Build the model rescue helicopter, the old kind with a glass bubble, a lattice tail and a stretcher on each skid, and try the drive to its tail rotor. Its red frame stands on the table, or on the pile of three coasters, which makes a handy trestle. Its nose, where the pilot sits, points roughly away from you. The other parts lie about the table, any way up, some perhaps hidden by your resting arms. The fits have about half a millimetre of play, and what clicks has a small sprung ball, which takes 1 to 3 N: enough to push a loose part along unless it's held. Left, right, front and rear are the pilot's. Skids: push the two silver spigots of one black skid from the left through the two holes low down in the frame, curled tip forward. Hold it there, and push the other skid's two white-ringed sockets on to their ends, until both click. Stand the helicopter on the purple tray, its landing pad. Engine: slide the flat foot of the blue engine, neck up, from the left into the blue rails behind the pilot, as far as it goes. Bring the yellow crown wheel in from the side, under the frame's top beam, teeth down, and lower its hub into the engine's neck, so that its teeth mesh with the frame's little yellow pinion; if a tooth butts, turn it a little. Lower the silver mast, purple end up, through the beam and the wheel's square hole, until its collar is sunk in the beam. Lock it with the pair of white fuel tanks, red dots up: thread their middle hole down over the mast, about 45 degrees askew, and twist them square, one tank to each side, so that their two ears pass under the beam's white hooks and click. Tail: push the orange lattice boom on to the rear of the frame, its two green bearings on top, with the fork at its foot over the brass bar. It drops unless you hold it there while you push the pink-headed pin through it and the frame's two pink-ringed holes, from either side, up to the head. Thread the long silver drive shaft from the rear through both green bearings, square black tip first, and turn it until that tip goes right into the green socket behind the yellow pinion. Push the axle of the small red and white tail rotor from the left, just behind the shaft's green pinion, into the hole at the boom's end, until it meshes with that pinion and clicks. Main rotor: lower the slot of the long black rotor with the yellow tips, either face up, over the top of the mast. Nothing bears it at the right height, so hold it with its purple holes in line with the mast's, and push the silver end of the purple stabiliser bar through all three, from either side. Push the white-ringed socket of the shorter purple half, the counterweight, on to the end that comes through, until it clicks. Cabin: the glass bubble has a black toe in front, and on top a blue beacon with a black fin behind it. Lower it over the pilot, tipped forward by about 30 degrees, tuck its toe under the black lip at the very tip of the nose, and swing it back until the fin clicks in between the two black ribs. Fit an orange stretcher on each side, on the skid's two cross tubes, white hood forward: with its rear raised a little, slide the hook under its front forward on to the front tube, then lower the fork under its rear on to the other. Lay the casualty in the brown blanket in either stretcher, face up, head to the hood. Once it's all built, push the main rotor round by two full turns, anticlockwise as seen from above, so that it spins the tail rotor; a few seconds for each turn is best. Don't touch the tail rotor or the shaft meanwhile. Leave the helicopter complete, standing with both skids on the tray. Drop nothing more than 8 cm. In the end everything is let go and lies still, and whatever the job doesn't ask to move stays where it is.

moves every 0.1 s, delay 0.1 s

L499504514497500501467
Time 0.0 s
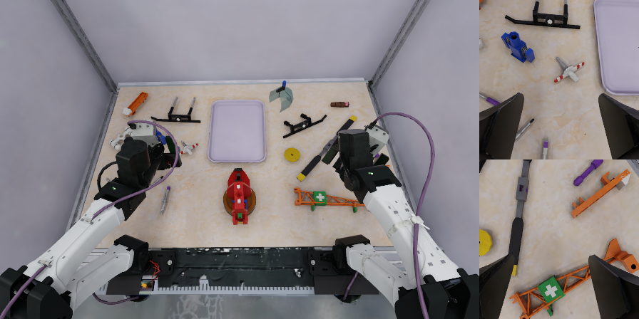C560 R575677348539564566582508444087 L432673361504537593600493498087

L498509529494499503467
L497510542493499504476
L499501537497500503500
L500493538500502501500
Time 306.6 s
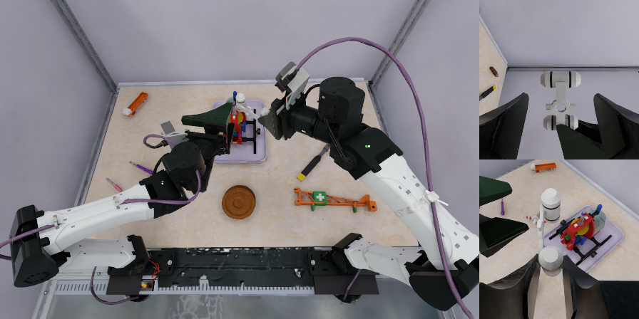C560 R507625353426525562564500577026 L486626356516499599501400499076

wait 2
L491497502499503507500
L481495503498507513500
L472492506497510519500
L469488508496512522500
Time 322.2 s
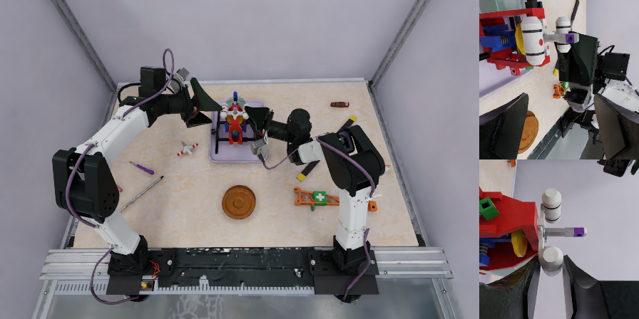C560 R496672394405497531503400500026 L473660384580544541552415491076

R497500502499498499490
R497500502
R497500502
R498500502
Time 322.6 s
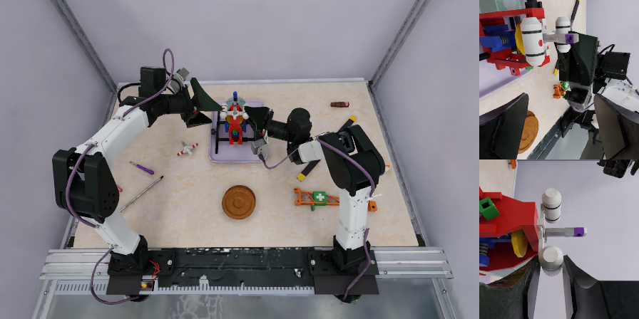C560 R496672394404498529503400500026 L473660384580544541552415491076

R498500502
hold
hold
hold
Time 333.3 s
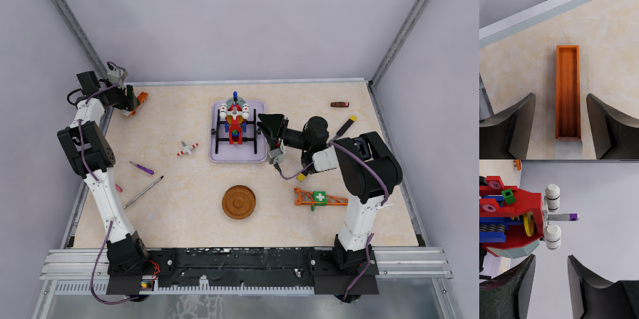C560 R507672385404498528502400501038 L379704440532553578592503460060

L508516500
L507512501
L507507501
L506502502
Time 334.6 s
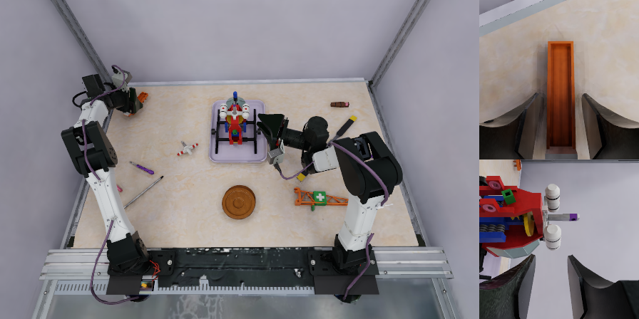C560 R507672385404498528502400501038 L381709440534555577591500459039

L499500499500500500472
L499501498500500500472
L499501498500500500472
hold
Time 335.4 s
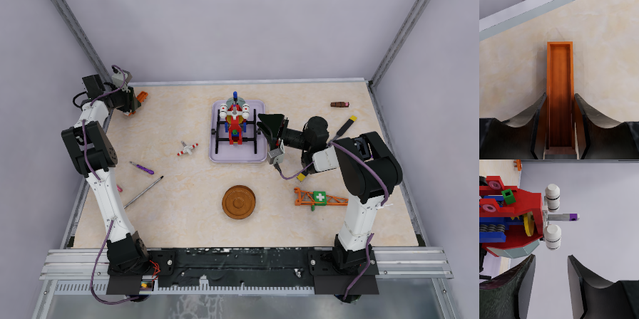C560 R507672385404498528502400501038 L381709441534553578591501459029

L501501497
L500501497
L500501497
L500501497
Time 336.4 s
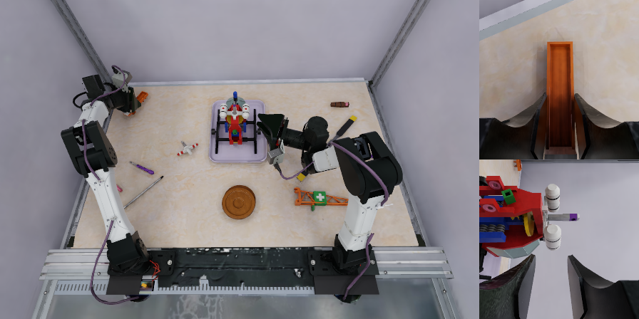C560 R507672385404498528502400501038 L382709440534553577591501459029

R493475493484504502521 L500485499
R487465486477504504515 L499473499
R483461482473505505500 L499460502
R479474478468504504500 L501460500502501502490
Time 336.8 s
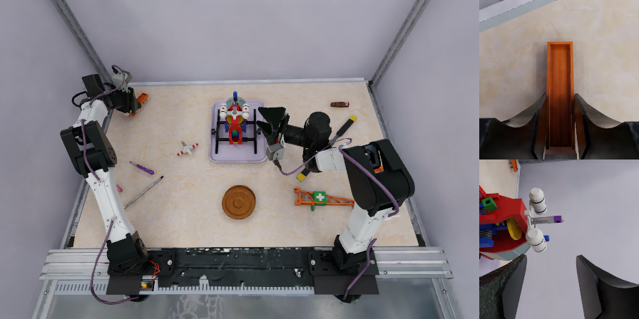C560 R506663383405498530505401510058 L382709438535556575591498459029

R478488478464504503500 L503460501505503504490
R477494476463504502500 L505460500508504505490
R475492474464504502500 L508461499511506506490
R482492484474504501500 L507465503511506506490
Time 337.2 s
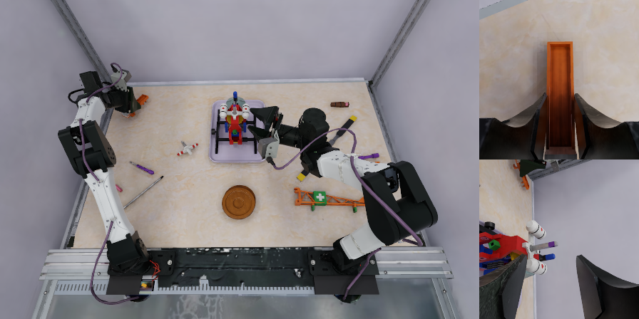C560 R499656373405504530508408538058 L384706434537560571591494458029

R481490483475504501500 L512464502512509507490
R479491481475504501500 L517462501514512507490
R481492483479503500500 L517466501513511506490
R480487481481502501500 L524460497515514506490
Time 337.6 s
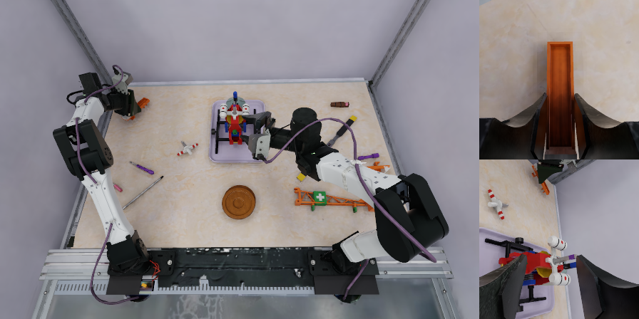C560 R492656366405511529509420559058 L386705428538562568589495454029

R483487483482504501500 L527456495517516507490
R482488482482504501500 L530458491516517507490
R480488480482503501500 L532454491518519507490
R483488483483504501500 L534453492519520507490
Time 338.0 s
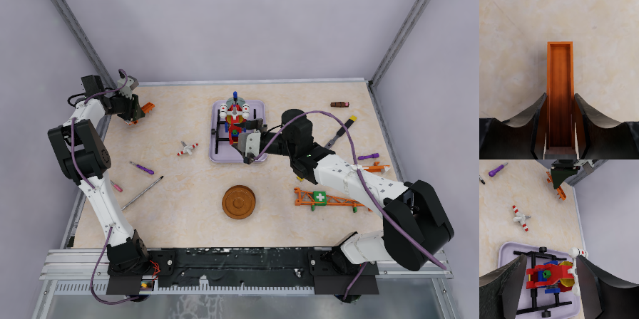C560 R487656359405517527509432573058 L393701420543563565584498445029

R484488484483505501500 L535457487518521506490
R487488488487504501500 L528463494517518505490
R487488488489504501500 L528465492516518504490
R487488489490504501500 L530467489515518504490
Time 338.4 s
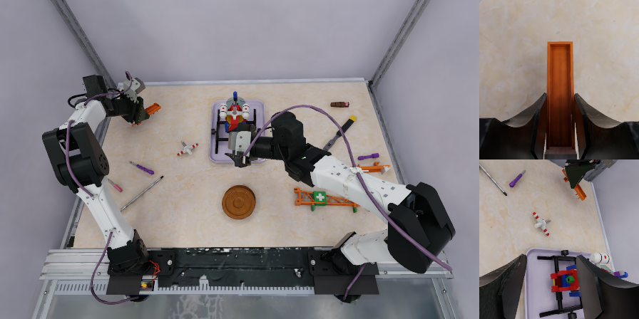C560 R483657353406523526510446583058 L402694413550560562574506433029

R485488486490503501500 L535469481514520503490
R487487489492502502500 L531469488514517503490
R491485496496502502500 L531467488515518502490
R495484501499502502500 L532468486515518502490
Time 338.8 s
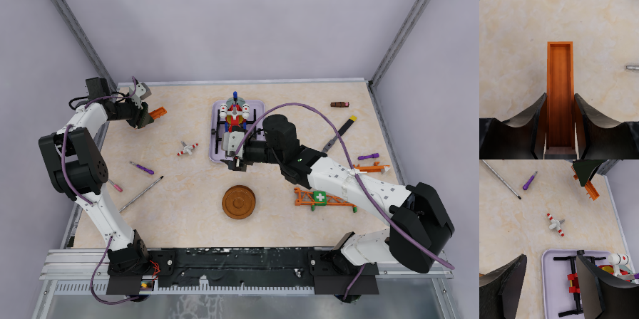C560 R480658349407527525511455589058 L409690406557559557564511424029

R495483502501502503500 L536471479515520501490
R495482502502501503500 L531473485513517501490
R494482501503500503500 L532470486514518500490
R495483501503500503500 L532471485515518500490
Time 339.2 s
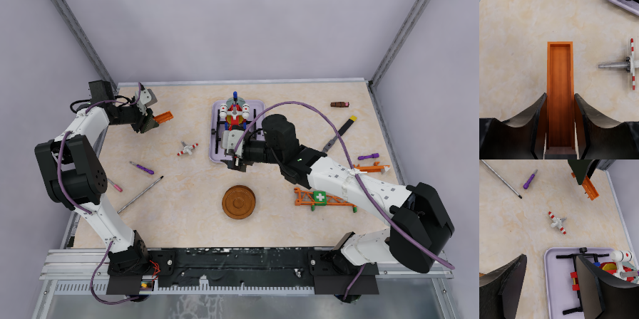C560 R480658349408528526513457590058 L417686398563558552553517417029

R496488501503500502500 L536473477514520500490
R499495500 L531475483513517499490
R500498500 L532472484514518498490
R500498500 L532473483514518498490
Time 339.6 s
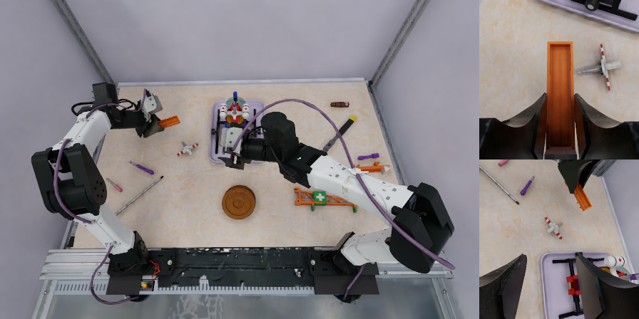C560 R478655349407526527513456589058 L425681390569556546541522412029

R500498500 L537475476514520498490
L531477483512517498490
L531475482513517497490
L531475481513518496490
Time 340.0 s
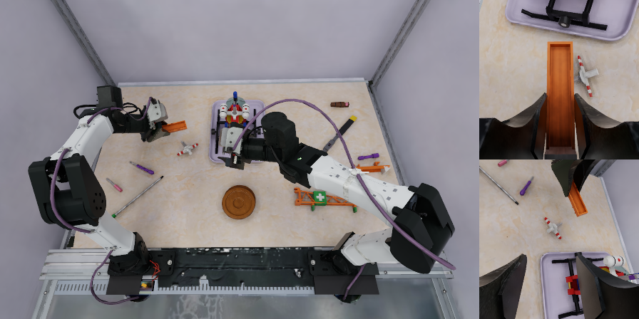C560 R478654349407525527514456589058 L433678382575554539528528408029

L535476475513519496490
L540473472514521495490
L540472471515522494490
L538473472514521494490
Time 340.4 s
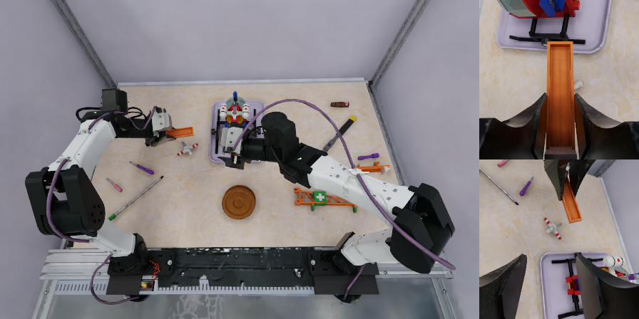C560 R478654349407525527514455588058 L441673373580551531514534407029

L537475473512520494490
L535477474510518494490
L532479477509516494490
L527481481508514494490
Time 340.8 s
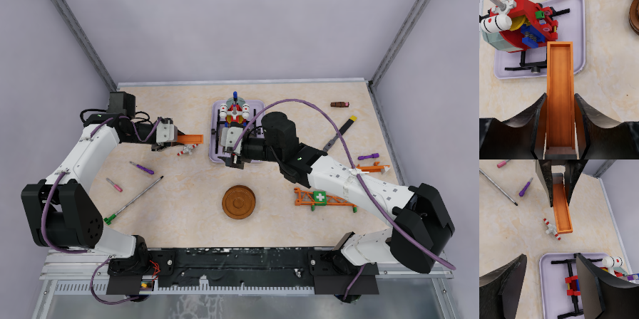C560 R478654349407525527514455588058 L450669364585548521499541409029

L523483485506512494490
L520484489505510494490
L518485492505508494490
L517485494505507495490
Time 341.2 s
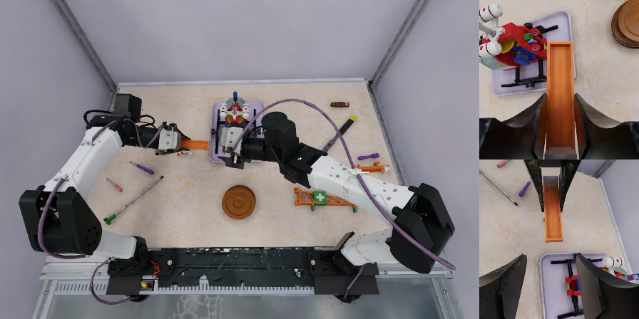C560 R478654349407525527514455588058 L455667359587547514492542410029

L516484495505507495490
L515485495504506495490
L514486496504506495490
L514485497505506494490
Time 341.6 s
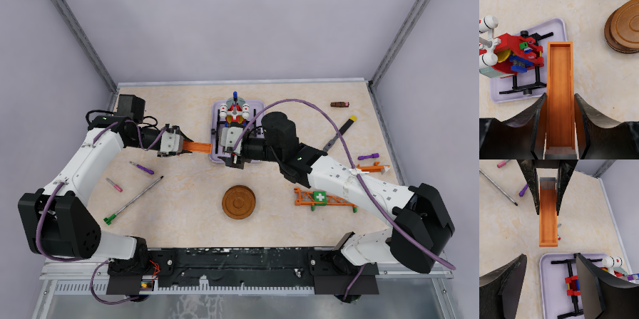C560 R478654349407525527514455588058 L457666356588547511489542410029

L513486499505505494490
L511487501505504494490
L510488502505504495490
L509488503504504495490
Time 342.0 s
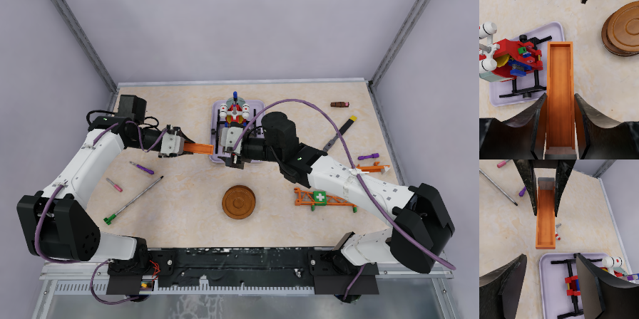C560 R478654349407525527514455588058 L458665355588546510488543410029

L509488504504504495490
L509488504505503495490
L508489505505503495490
L506490506504502496490
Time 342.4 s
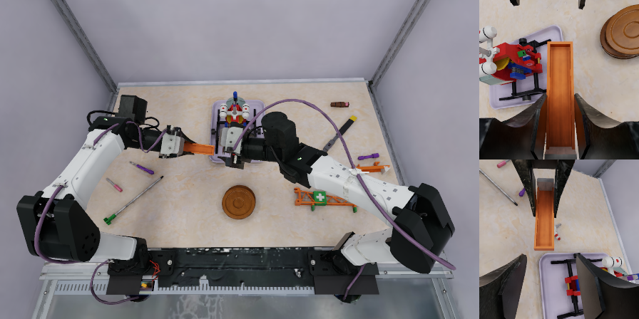C560 R478654349407525527514455588058 L459664354589545509487543411029

L503492506504501497490
L502494506503501499490
L501498504
L500500503
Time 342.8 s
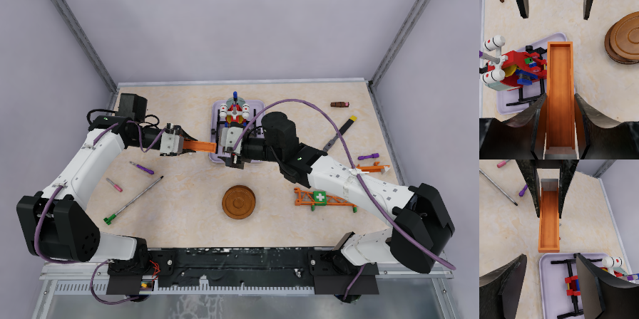C560 R478654349407525527514455588058 L461662355591541509487547413029

L499503501
L499504501
L499503500
hold
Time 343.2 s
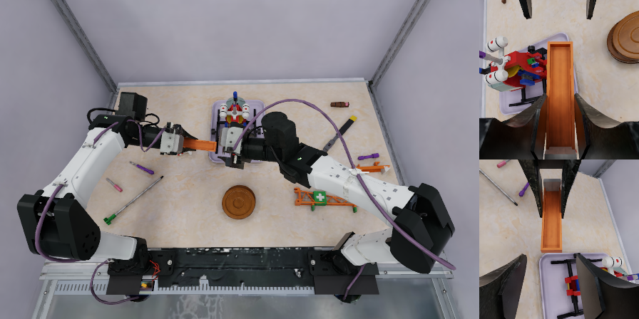C560 R478654349407525527514455588058 L461662356591541509487547413029

hold
hold
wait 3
R496504503
R492508506501501500500
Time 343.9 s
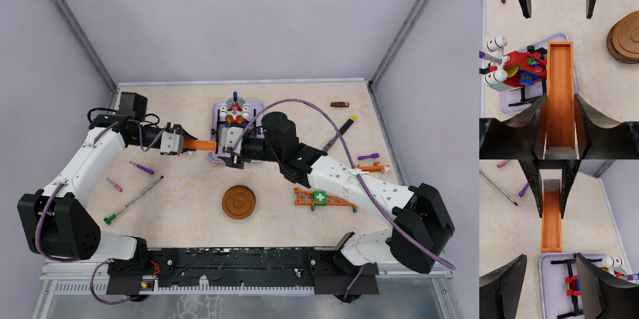C560 R478654349407525527514455588058 L461662356591542508486547413029

R492508506
R491510507
R492512508
R490512508
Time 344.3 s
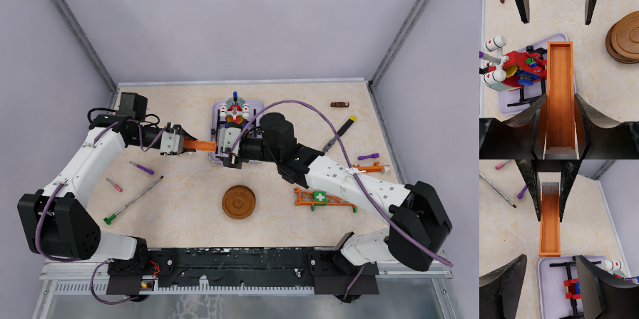C560 R477654350407523528514454588058 L461662355591542508486546413029

R489513508
R489511508
R490508508
R490506509
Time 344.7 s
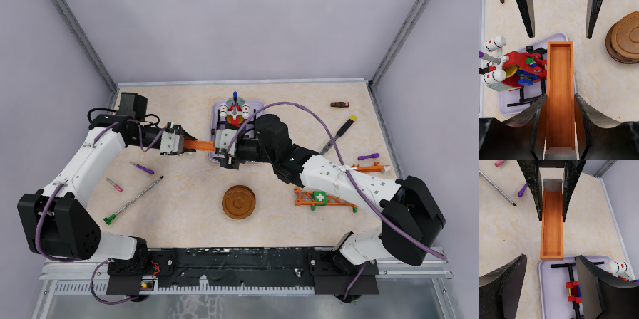C560 R475657351407525527514454588058 L461662355591542508486546413029

R489505509
R490503508
R491500507
R493497506
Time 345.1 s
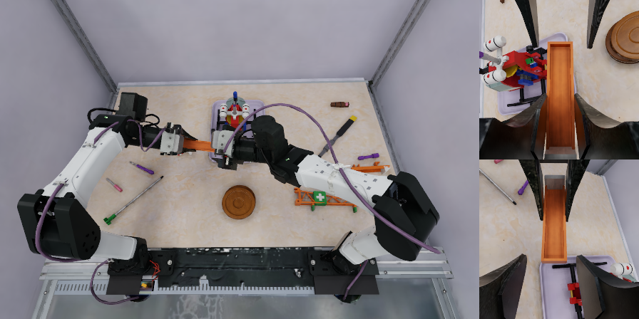C560 R473660352407526527513455588058 L461662355591542508486546413029

R494495506
R494496507
R494496506
R495496506
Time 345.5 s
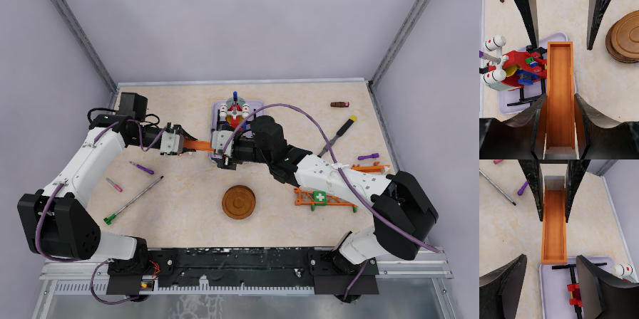C560 R473660352407526527514455588058 L461662355590542508486546413029

R497495504
R498495502
R499498501
hold
